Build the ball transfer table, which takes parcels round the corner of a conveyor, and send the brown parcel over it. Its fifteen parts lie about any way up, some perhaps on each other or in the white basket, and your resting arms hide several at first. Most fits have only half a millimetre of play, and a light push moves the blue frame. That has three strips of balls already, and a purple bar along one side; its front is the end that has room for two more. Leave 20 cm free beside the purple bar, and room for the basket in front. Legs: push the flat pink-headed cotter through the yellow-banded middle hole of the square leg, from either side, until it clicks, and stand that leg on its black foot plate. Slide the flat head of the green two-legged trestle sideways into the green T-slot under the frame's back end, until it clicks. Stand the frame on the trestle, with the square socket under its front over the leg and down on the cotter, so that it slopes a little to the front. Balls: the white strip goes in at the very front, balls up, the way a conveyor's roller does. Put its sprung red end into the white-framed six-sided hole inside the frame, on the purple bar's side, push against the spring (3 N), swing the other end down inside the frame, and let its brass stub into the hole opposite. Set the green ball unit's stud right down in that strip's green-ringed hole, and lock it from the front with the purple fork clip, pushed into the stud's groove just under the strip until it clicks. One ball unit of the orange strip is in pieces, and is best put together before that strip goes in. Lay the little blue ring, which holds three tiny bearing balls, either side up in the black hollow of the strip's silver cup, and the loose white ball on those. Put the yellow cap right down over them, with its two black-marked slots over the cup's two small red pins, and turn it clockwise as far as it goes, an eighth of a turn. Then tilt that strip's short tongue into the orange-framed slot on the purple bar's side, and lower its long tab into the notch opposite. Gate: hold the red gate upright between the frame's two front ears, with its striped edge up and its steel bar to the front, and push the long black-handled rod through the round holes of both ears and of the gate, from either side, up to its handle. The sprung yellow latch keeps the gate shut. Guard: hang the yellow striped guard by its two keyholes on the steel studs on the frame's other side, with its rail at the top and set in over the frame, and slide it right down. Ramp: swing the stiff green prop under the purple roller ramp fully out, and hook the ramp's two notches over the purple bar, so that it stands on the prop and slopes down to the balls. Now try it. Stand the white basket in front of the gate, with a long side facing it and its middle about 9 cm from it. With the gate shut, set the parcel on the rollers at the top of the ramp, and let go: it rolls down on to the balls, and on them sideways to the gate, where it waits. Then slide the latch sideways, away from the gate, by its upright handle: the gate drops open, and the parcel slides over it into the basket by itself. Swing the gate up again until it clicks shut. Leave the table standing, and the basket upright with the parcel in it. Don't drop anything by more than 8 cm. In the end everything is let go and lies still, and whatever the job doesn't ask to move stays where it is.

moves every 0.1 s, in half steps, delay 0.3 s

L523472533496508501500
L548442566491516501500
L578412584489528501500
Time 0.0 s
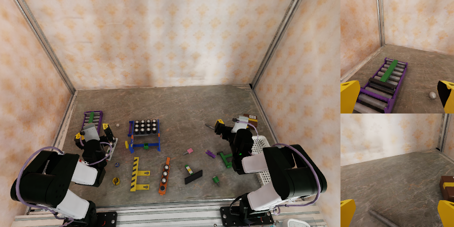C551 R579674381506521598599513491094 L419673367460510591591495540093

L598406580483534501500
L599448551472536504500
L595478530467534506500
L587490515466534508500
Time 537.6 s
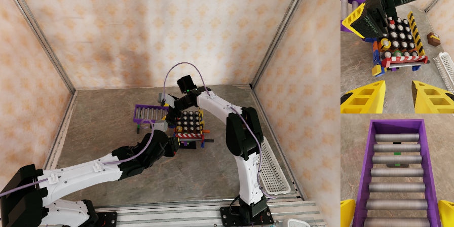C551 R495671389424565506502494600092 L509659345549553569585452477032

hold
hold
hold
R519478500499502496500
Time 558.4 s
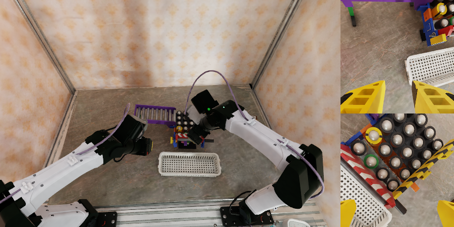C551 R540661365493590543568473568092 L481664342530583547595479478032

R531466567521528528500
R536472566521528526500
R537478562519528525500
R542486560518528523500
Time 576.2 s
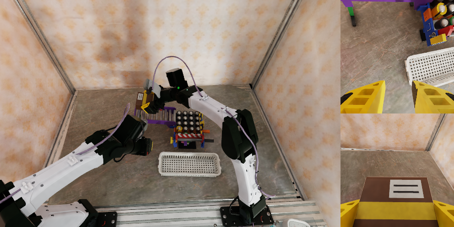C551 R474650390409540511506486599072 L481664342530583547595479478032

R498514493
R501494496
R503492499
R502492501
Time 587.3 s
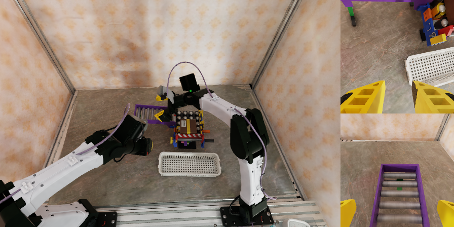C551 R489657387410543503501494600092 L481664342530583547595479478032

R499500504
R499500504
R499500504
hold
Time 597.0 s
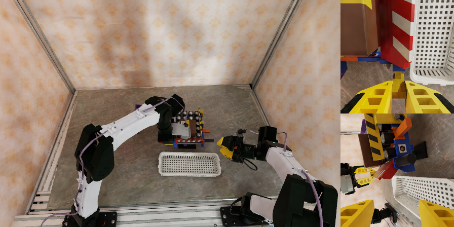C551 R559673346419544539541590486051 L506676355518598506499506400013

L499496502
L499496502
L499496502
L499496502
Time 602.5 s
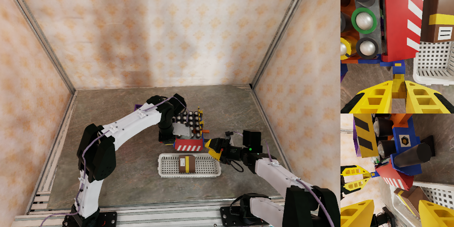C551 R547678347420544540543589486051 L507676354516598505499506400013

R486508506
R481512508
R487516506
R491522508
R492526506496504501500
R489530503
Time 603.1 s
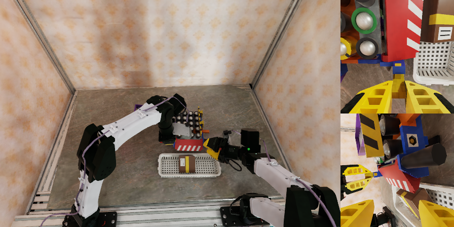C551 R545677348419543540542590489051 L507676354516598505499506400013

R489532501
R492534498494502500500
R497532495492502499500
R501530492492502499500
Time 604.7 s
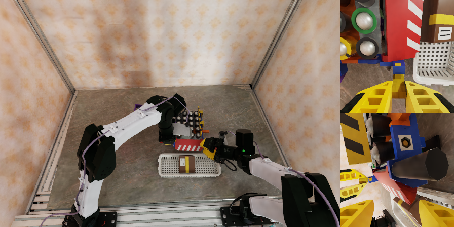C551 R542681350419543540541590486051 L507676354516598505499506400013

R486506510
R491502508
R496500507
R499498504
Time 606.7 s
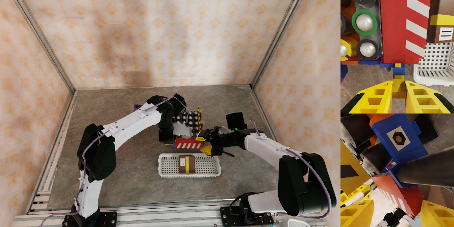C551 R538678353423561517544571445051 L507676355516598506500506400013

R485438529488496519500 L501496498501504498490
R484438531491498520500 L499492496501504496490
R485438535489498522500 L497490497
R483440532497498522500 L497490495
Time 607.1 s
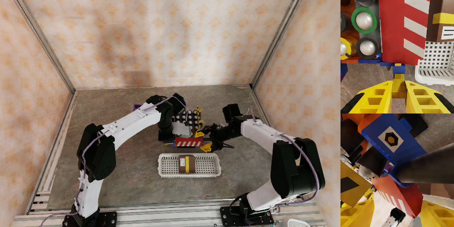C551 R538677354425566504546557432051 L506676355516598506501506400013

R485440533502498521500 L497494491
R485442535502498521500 L497496489
R485442539500498521500 L495498488
R485442541502498521500 L495500488
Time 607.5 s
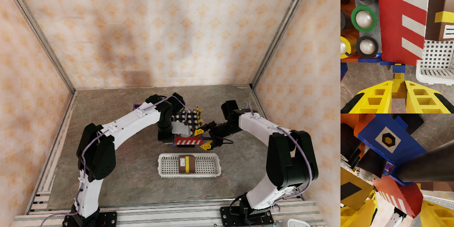C551 R538676356425566499546551427051 L505676356516598506501506400013

R486444538508498521500 L497500484498506499490
R485448533512498521500 L497500484498506499490
R486454529512498521500 L497500484498506499490
R488458530513498519500 L499500485498506499490
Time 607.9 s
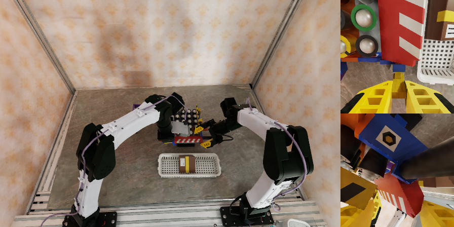C551 R537675357424565494546546424051 L505676357516598507502506400013

R489458528513498519500 L499500485498506499490
R489460528513498519500 L497500484498506499490
R491468522512498514500 L499498485498506499490
R498486508504500508500 L500498487500506500490
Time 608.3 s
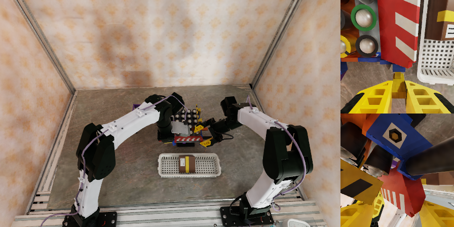C551 R537674358423564494544547424051 L505676357516598507502507400013

R503502490493500502500 L501498490498506499490
R504506487490502499500 L501498490498506499490
R504508487490502497500 L501496490498506499490
R504508487491502495500 L501496490
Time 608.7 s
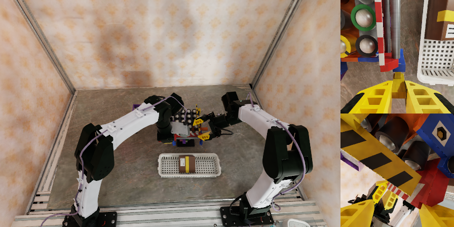C551 R535668363418557499541558429051 L505676356517598508502507400013

R504508489493502496500 L501496490
R504508489493502496500 L501498490
R505508491493502496500 L501498492
R505508491495500496500 L501498492
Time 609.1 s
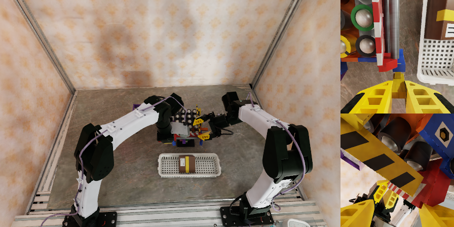C551 R535668363418557499540558429051 L505676356517598508501508400013

R504508493 L502498494
R504506495 L501498496
R503506497
R503504499
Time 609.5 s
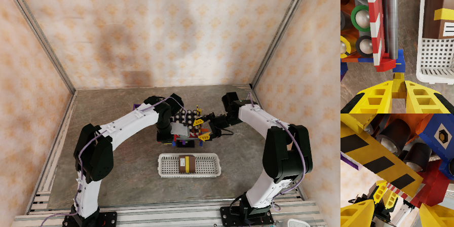C551 R535668362418557498541556428051 L505676355517598507499507400013

R501504498 L497498503
L497498503
L497498503
L497498503
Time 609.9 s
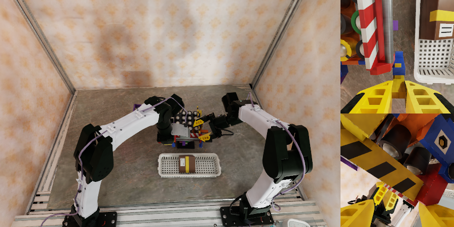C551 R535668362418558498541555427051 L505676355518598506498507400013

L497498503
L497498503
L497498503500496500515
L497498503500496500515
L495490503499496502513
R499498504 L494490511
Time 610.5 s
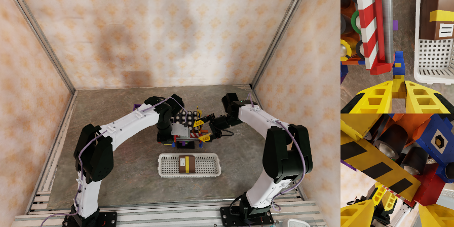C551 R535669361419558497541554427051 L505676355518598506498507400014

R507488492 L494484513503496503500
R515480480 L492476512
R529456480 L488462511503496503500
R544430480 L486448510503496503500
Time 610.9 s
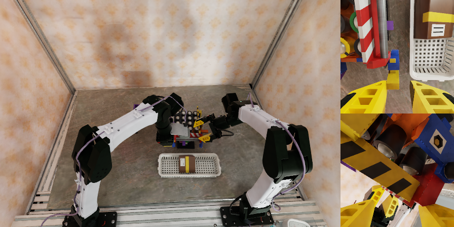C551 R535669361419558497541554427051 L505673353519598504498505400027

R538422485 L488462513505496504500
R526424490506496502500 L489482513505496504500
R516436484503496503500 L491502516503496505500
R510446482 L493510521503496505500
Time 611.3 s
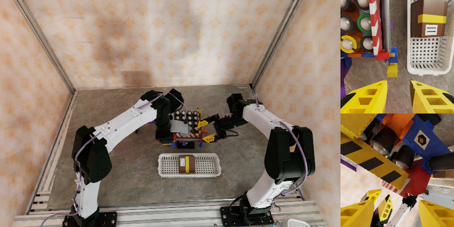C551 R542665361419559499540553425051 L505665352520598504498505400027

R511450487 L497510522505496504500
R507450490503496503500 L500510525506498502500
R507450492505496504500 L500510525505498504500
R507452492505496504500 L501510523506498502500
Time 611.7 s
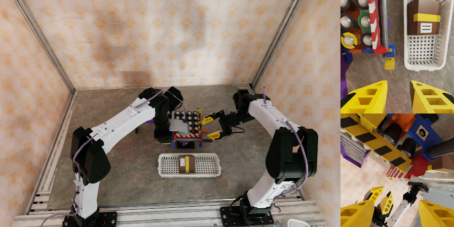C551 R544661360419559498541553425051 L503664351519598503498504400027

R507458492 L500514521505498504500
R502464492 L497522516503498505500
R500468494 L497520510
R498472493 L499516508
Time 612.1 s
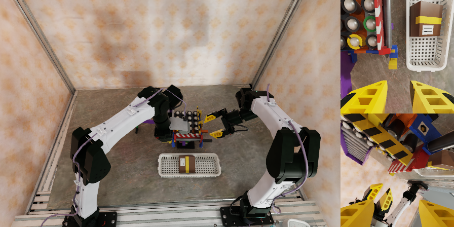C551 R546658360419559498541553426051 L504663352520598505498505400027

R497472495 L499510502
R499472497 L500508500
R499472497 L499506497
R499476497 L499504497
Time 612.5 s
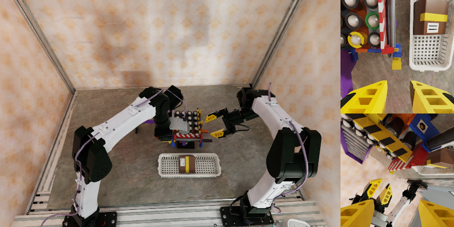C551 R546657359419559497542553426051 L504665353518598506499506400027

R497484495 L499504497
R497488495 L499502497
R497490497
R496490499
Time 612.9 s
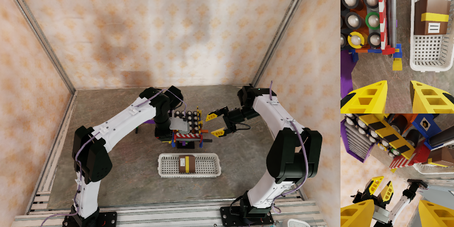C551 R546655359419559497542554427051 L504665353518598506499506400027

R497492501
R497496501
hold
hold
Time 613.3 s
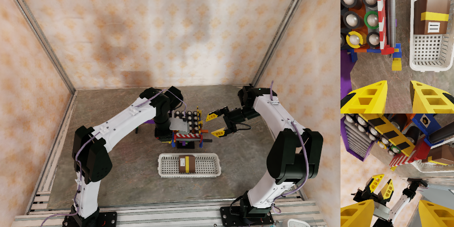C551 R546654359419559497542554427051 L503666353517598506499506400027

hold
hold
hold
hold
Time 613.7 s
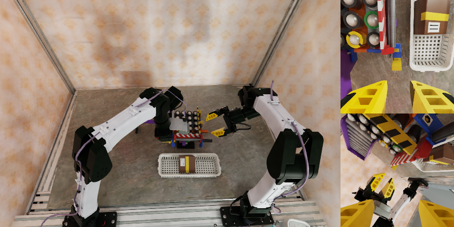C551 R546654359418558497541555427051 L503666353517598506499506400027

hold
hold
hold
hold
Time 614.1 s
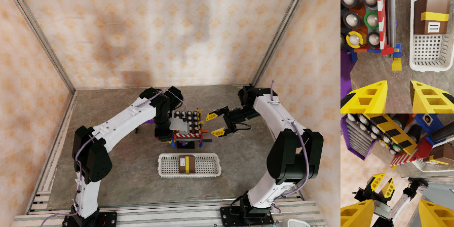C551 R546654359418558497541555427051 L503666353517598506499506400027

hold
hold
hold
hold
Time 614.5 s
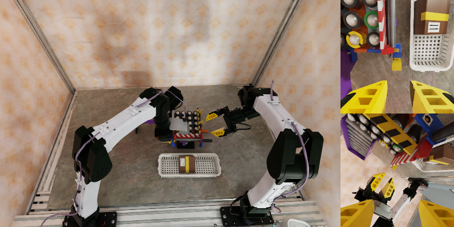C551 R546654359418558497541555427051 L503666353517598506499506400027

done
